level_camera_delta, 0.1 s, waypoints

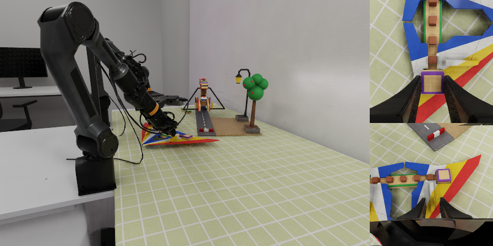R -54 257 748, 42 74 52, 78 -1 -62, 24. L -143 256 898, 24 96 -16, -58 1 -81, 31. Camera 319, 0 28 96, 100 -1 0

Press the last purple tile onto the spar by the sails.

R500500500499501500500 L500504500501500500469
